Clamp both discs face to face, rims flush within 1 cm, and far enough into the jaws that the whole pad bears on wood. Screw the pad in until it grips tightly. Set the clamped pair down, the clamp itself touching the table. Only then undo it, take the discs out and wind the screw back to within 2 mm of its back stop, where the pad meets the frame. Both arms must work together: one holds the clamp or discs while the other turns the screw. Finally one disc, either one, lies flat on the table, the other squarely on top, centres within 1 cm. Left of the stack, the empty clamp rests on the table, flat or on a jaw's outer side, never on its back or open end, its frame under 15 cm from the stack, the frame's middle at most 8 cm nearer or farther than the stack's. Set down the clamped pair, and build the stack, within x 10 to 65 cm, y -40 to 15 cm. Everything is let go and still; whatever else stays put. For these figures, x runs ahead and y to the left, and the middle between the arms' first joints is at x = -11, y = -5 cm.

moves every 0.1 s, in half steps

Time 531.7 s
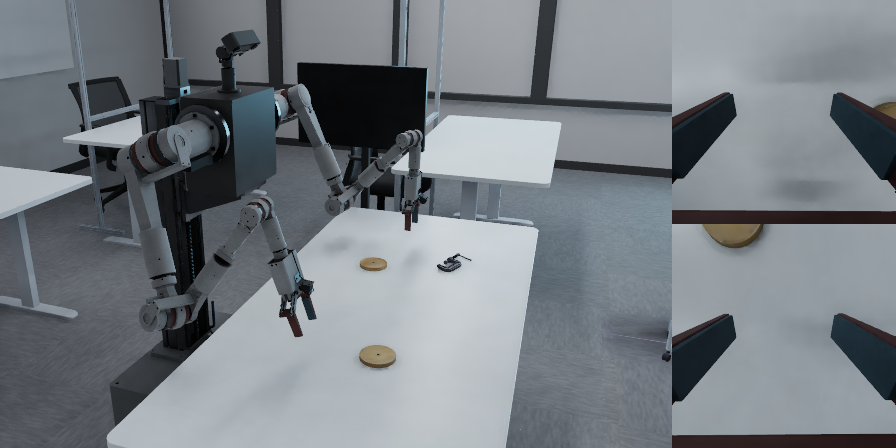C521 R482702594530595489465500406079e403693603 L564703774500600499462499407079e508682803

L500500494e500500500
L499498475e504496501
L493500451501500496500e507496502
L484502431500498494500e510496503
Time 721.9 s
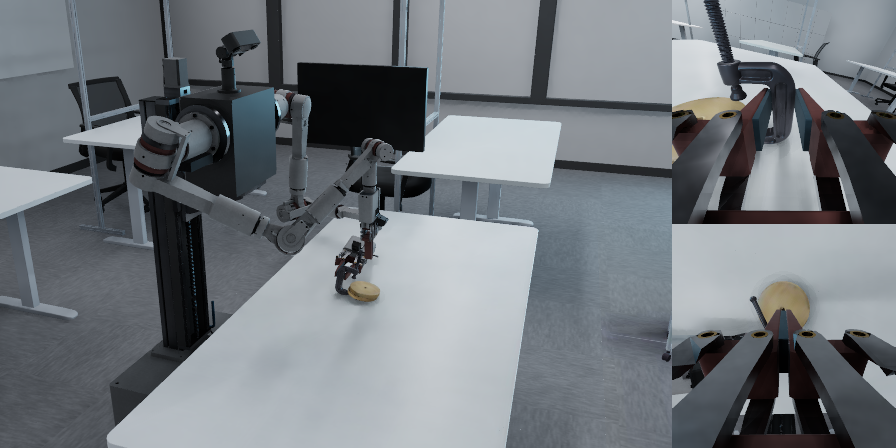C521 R523691682500600499465499406000e469660637 L502707687464512407408480533021e467698822

R503498525
R494496525
R491496529
R492498526
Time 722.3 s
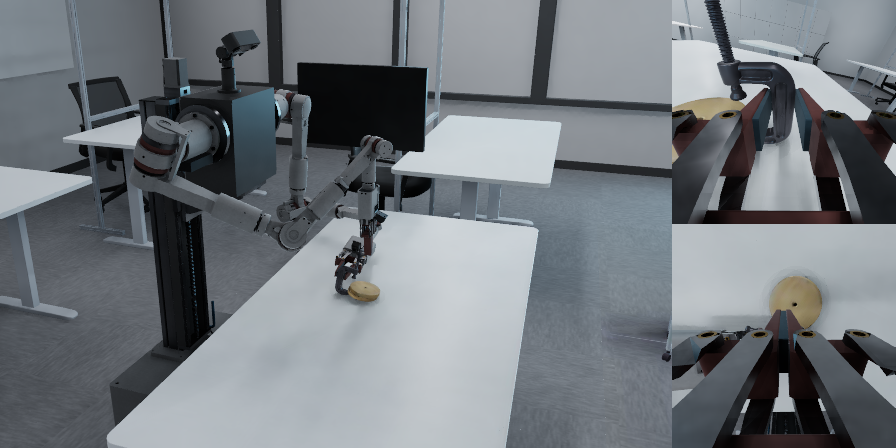C521 R523690688501600499465500406000e469659640 L502707687464512407408481533021e467698822

R486496520
R478494515
R477496513
R479496512
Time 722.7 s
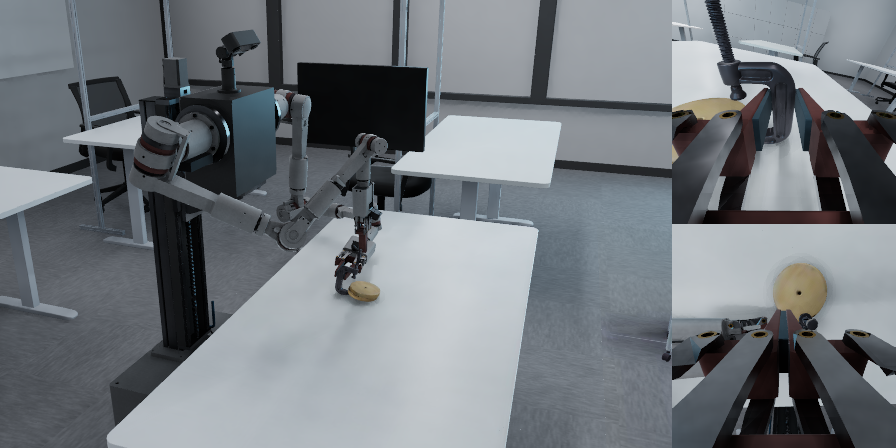C521 R519689691501600499465499406000e468660643 L502707687464512408408481534021e467698822

R476496504
R475496496
R474496492
R476496492
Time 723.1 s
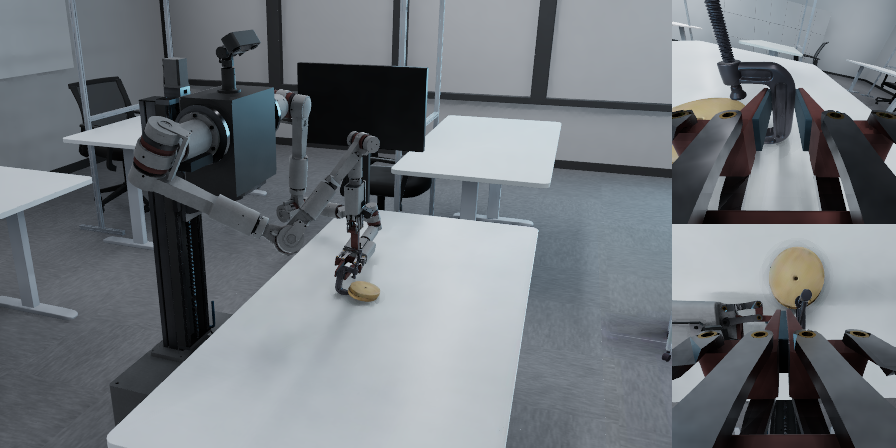C521 R513688691501600499465499406000e467662642 L502707687464512408408481534021e467698822

R482498485
R488500479
R489500474
R487500477
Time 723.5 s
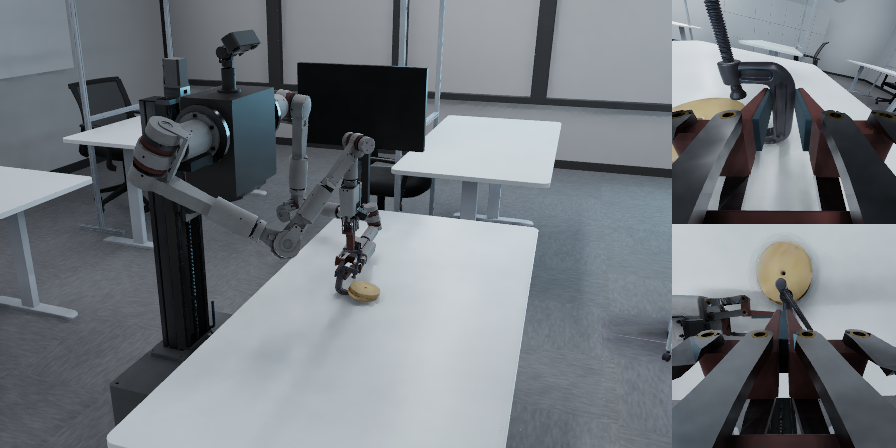C521 R510688686501600499465499406000e465664639 L502707687464512408408481533021e467698822

R498502477
R506502475
R508502474
R508504476
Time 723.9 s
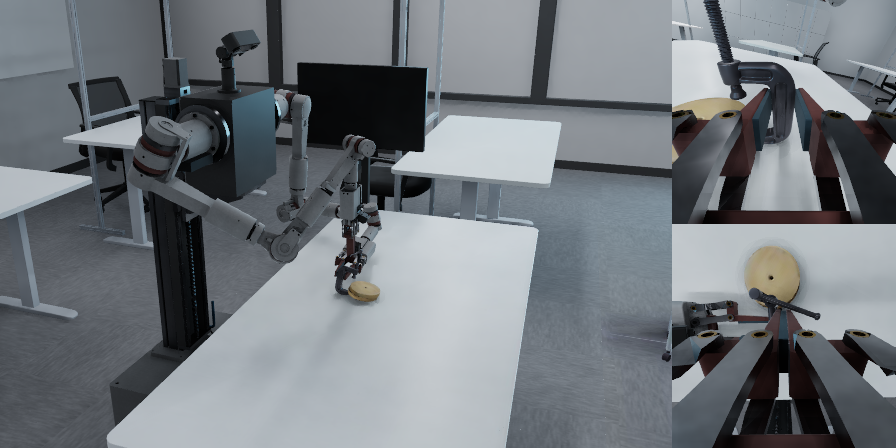C521 R510688682500600499465499406000e465665636 L502707687464512407408481533021e467698822

R515504482
R522504485
R525504487
R521504488
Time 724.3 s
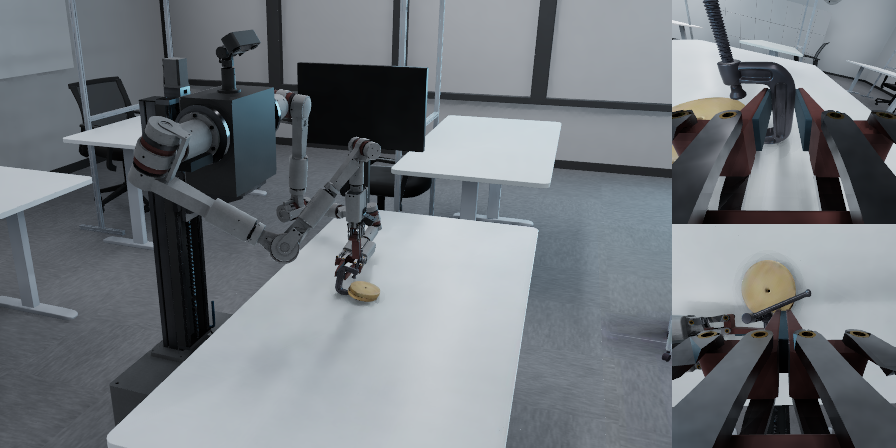C521 R514689678500600499466499406000e466664633 L502707687464512407408480533021e467698822

R522504496
R525504506
R524504508
R524504508
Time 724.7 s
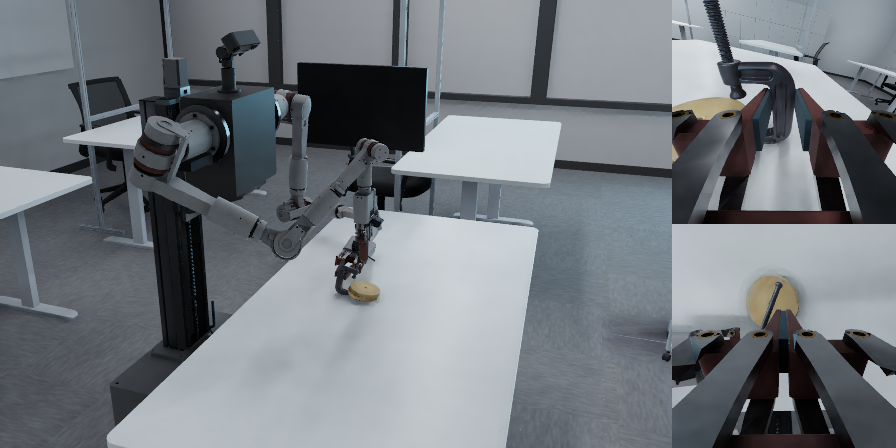C521 R520690678500600500465500406000e467662634 L502707687464512407408480533021e467698822

R518502515
R513500523
R511500526
R511500524
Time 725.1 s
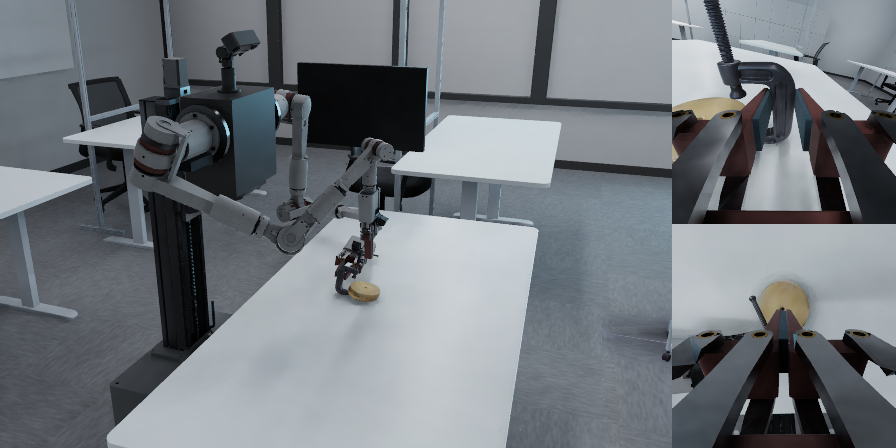C521 R523690682500600499465499406000e469660637 L502707687464512407408480533021e467698822

R503498525
R495496527
R493496528
R492496526
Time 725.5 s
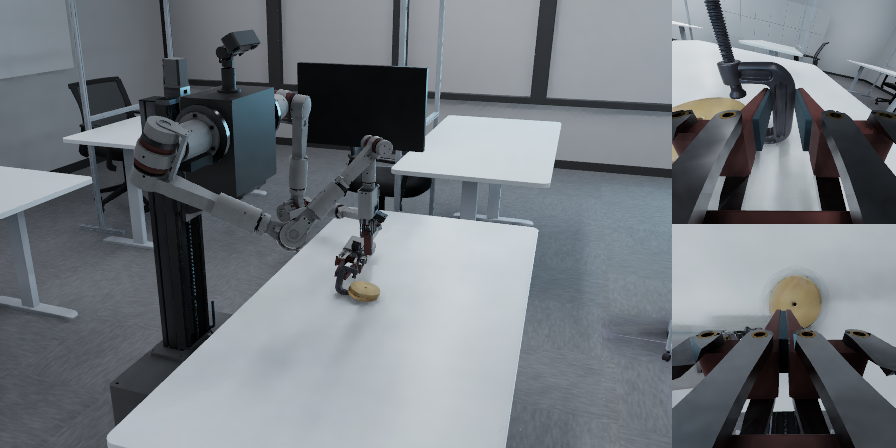C521 R523690687501600499465500406000e469659640 L502707687464512407408481533021e467698822

R485496518
R478494515
R475494513
R477496513
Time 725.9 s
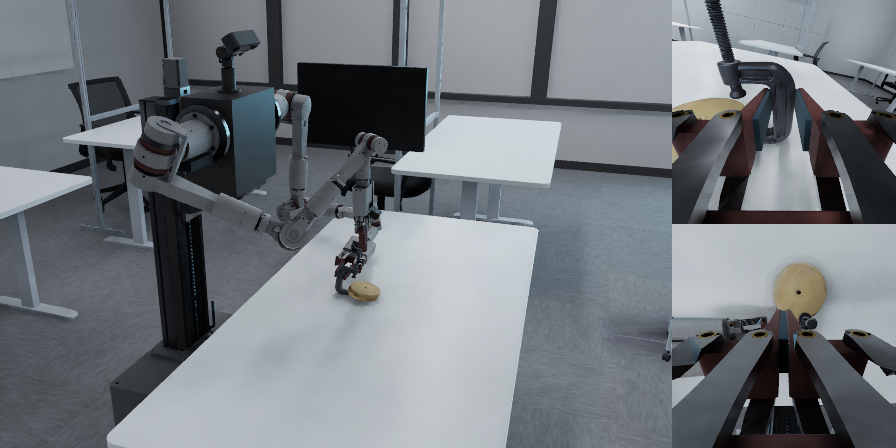C521 R518688691501600499465499406000e468660643 L502707687464512408408481534021e467698822

R478496504
R477496496
R478496493
R479498495
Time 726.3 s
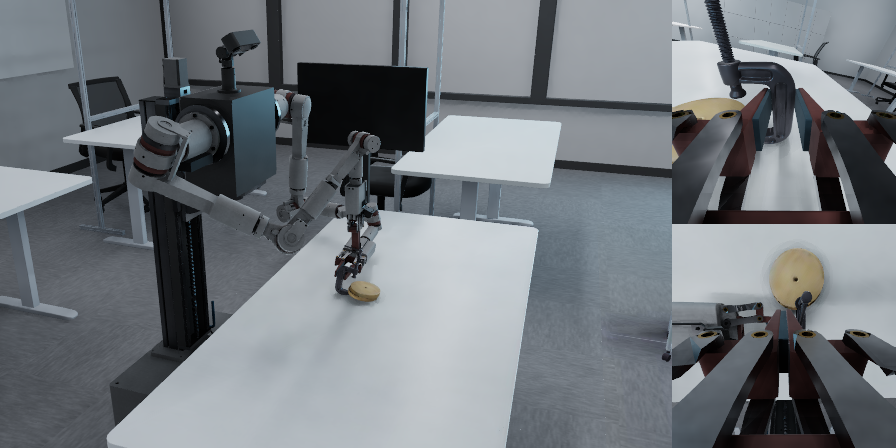C521 R513687691501600499465499406000e467662643 L502707687464512408408481534021e467698822

R486498497
R498494501
R506490504
R503480503
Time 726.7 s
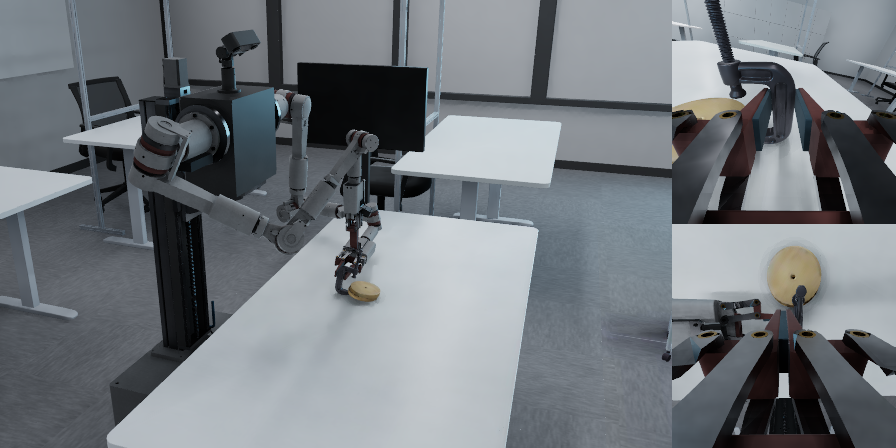C521 R513686690501600499465499406000e467661643 L502707687464512408408481533021e467698822

R501474502
R501472502
R500476500
R500482500500500500540
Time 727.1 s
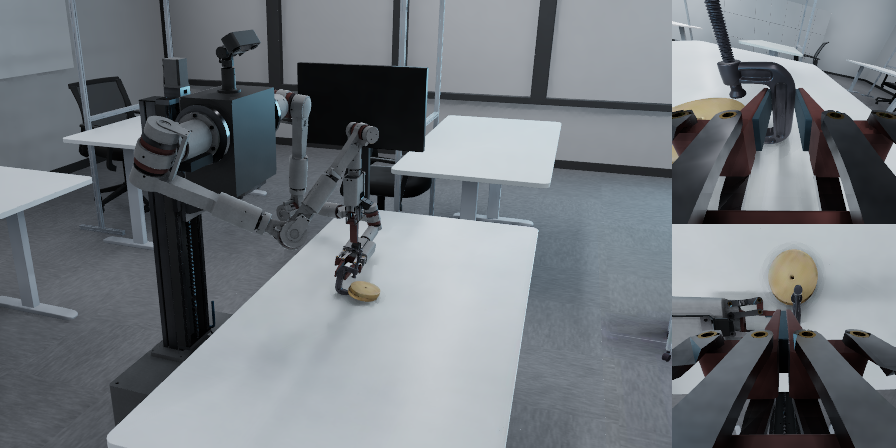C521 R513681690501600499465499406004e469659644 L502707687464512408408481533021e467698822

R501486502500500500540
R501490502500500500540
R500494500500500500540
R500498500500500500537
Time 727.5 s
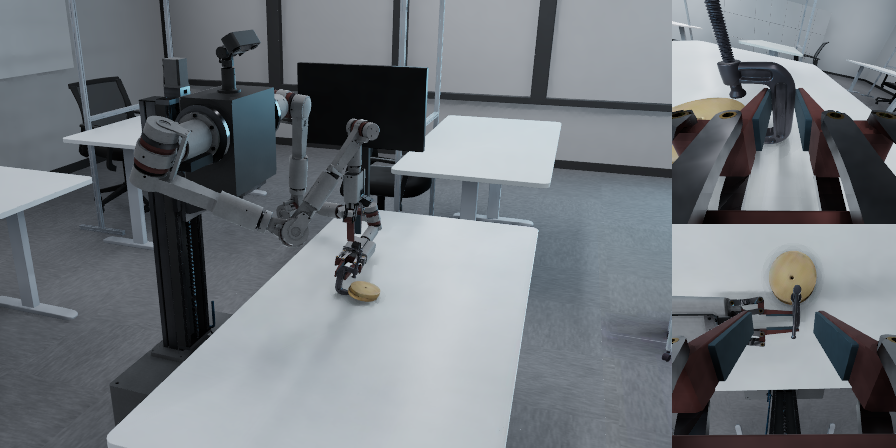C521 R513679690501600499465499406062e470657644 L502707687464512408408481533021e467698822

R501498502500500500524
R500498500500500500509
hold
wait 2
R510514498501500502500e499502498
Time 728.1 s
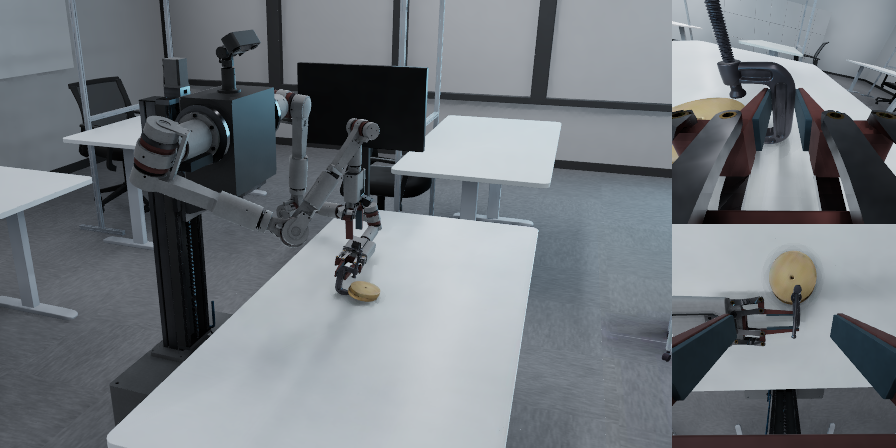C521 R513679691500600499465499406078e470657644 L502707687464512408408481533021e467698822

R537550491503498508500e496506489
R564592477505498513500e495512481
R572626459505502515500e491516476
R563640445505502513500e489518474
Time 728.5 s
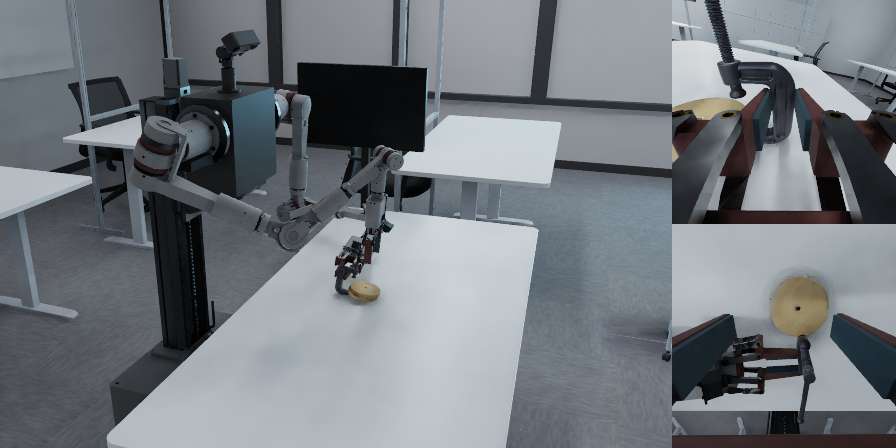C521 R527700685492600504466501406078e469659641 L502707687464512408408481533021e467698822

R545628441503502514500e490514478
R524584460501502508500e495508487
R507532483e497504492
R499506496
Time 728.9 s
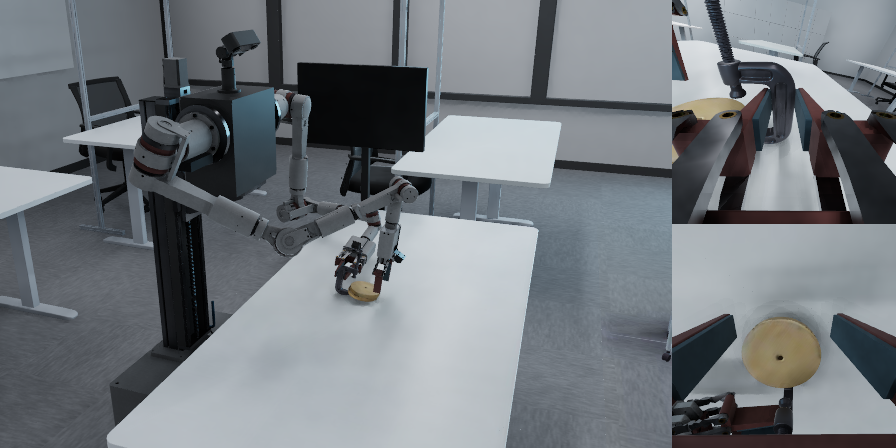C521 R532715678488599504465499406078e467662637 L502707687464512408408481533021e467698822

hold
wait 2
R498512501
R499524503
R499518503
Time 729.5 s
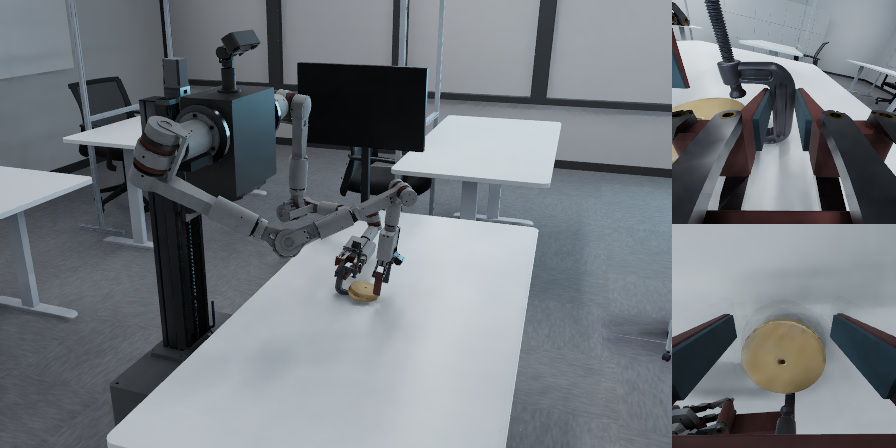C521 R531717678488599504465500406078e467663638 L502707687464512408408481533021e467698822

R496518501499500498500
R498524501
R498518501
R498518501
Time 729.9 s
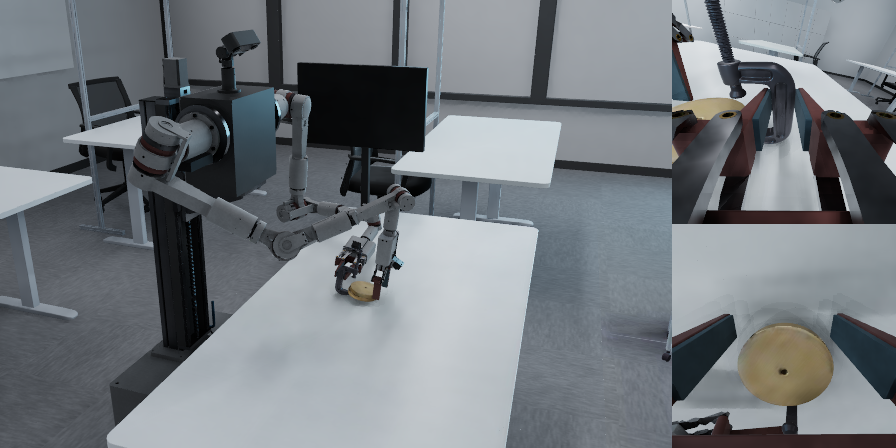C521 R531721679489599504465500406078e465664638 L502707687464512408408481533021e467698822

R498524501
R498518501
R492508501
R485502505
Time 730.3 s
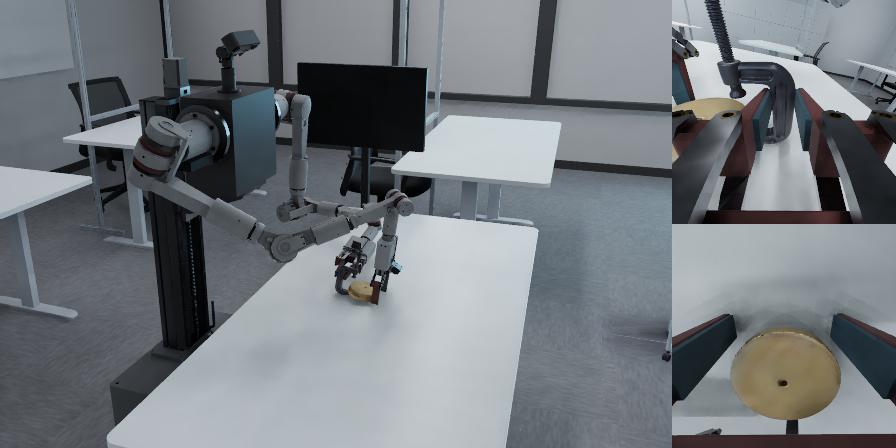C521 R530724679489599504465500406078e464666638 L502707687464512407408481533021e467698822

R483504506
R483504506
R485504505
R485506505
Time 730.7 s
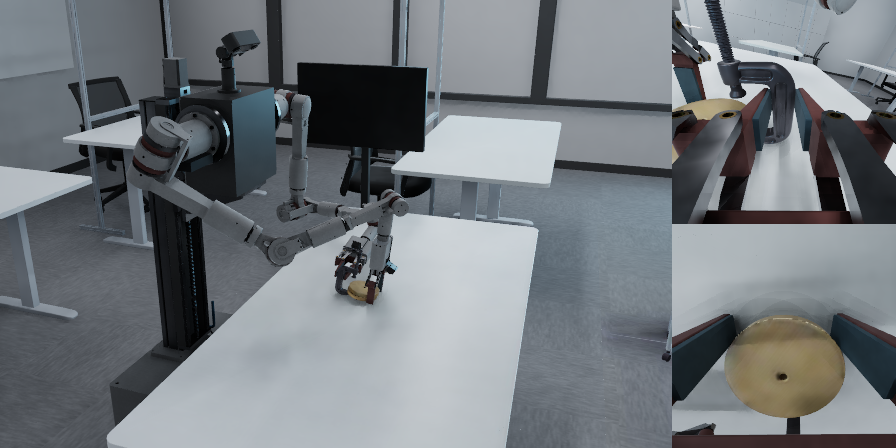C521 R527725681489599504466500406078e462668638 L502707687464512407408481533021e467698822

R489504504
R492502503
R494500500
R496500499e502498489
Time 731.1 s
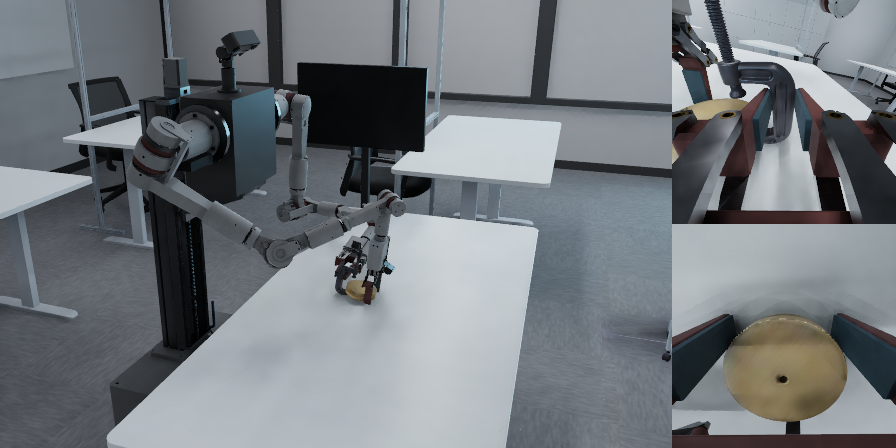C521 R525725681489599504466500406078e461670638 L502707687464512407408481533021e467698822

R498502501500500500488e504496488
R501500497497500499488
R501500497498500501490
R500500500500500500490
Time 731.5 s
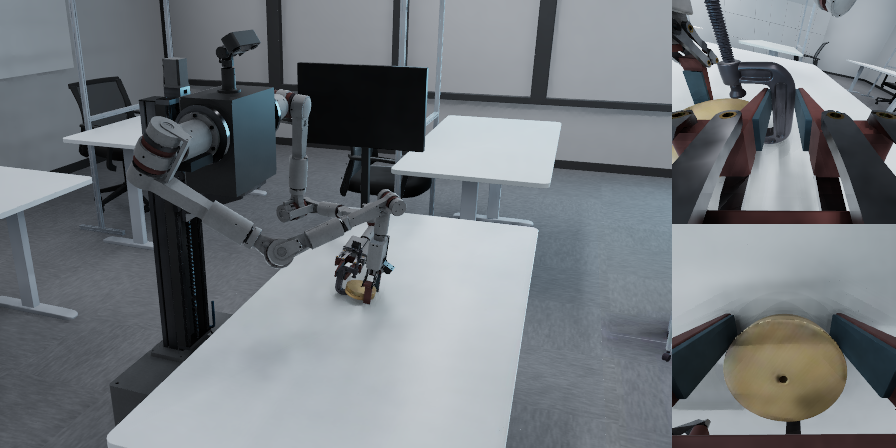C521 R525725681489599504466500406077e461669637 L502707687464512407408481533021e467698822

R500500500500500500490
R500498500
R500494500
R506494498
R511492496
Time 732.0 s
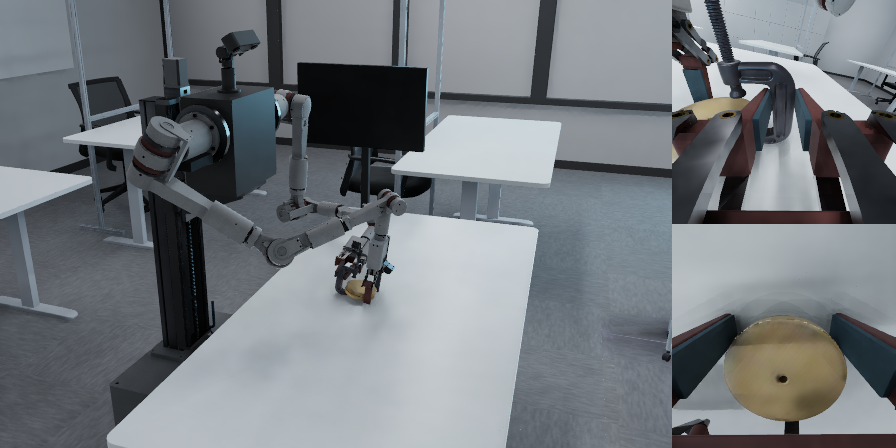C521 R525725681488599503466499406077e461669636 L502707687464512407408481533021e467698822

R515494495
R515498495499500496490
R513498495
R511498496
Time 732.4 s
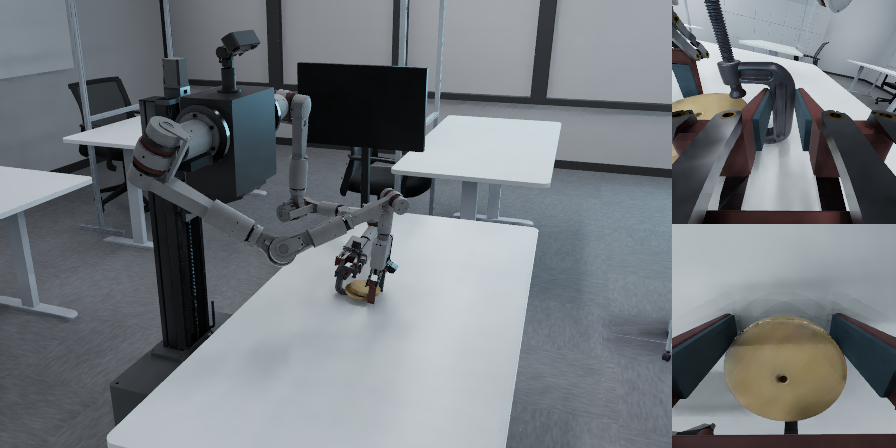C521 R528724679490599503465499406077e463667636 L502707687464512407408481533021e467698822

R509498497499500498490
R508500497
R508500497499500498490
R508498497
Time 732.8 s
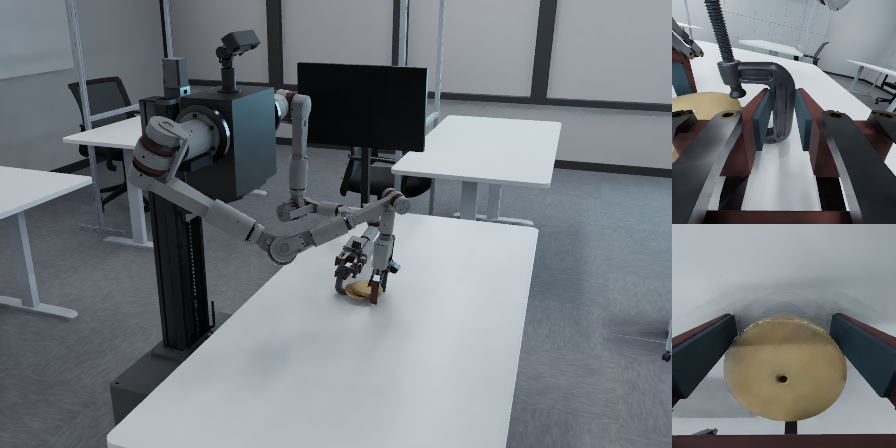C521 R530724679491600502465499406077e463667636 L502707687464512407408481533021e467698822

R508500497499500496490
R506500498
R506500498
R506500498499500498490
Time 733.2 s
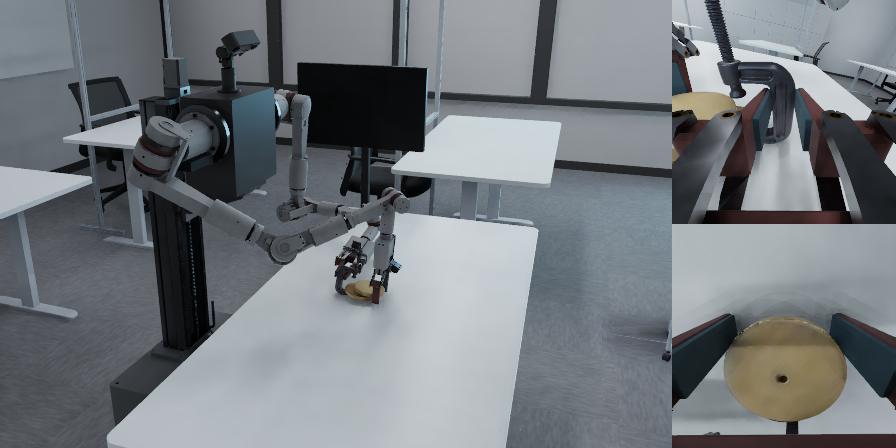C521 R531724679493600502465499406077e463667636 L502707687464512407408481533021e467698822

R504500499
R504500499
R506500498499500498490
R506500498
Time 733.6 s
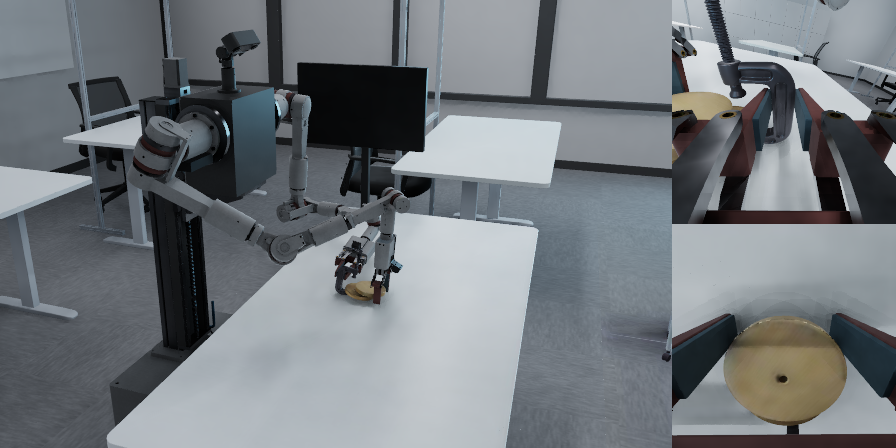C521 R532724679494600502465499406077e464666636 L502707687464512407408481533021e467698822

R504500499
R504500499499500498490
R504500499
R503500497499500498490
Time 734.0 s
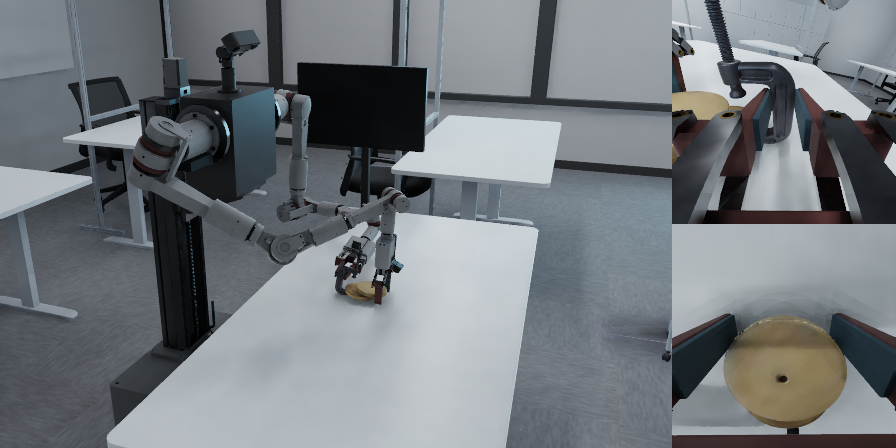C521 R533724678496600501465500406077e464666636 L502707687464512407408481533021e467698822

R506500498
R506500498
hold
hold
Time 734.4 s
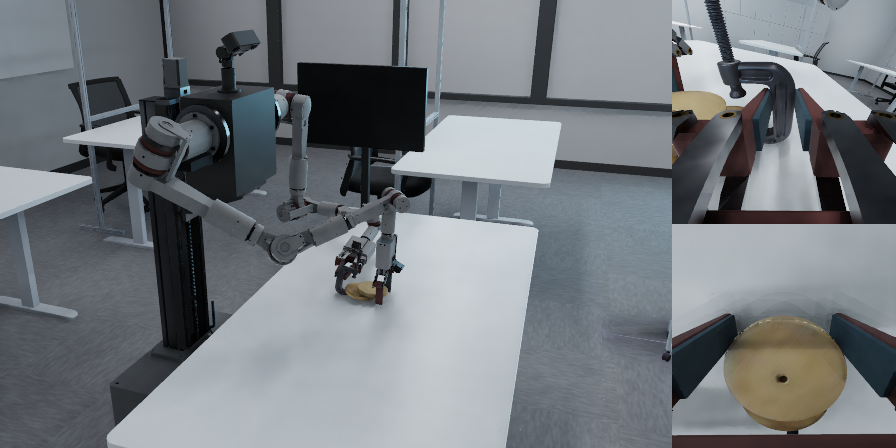C521 R534724678496600501465500406077e464666635 L502707687464512407408481533021e467698822

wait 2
R511500496
R523498492
R526498490
R523498494
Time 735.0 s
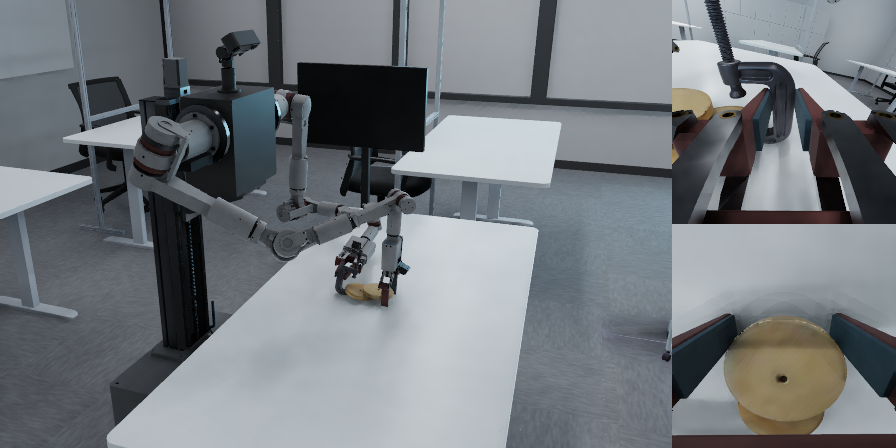C521 R538724675496600500465499406077e466664635 L502707687464512407408481533021e467698822

R521498493499500496490
R524500491
R524500491499500496490
R526500490
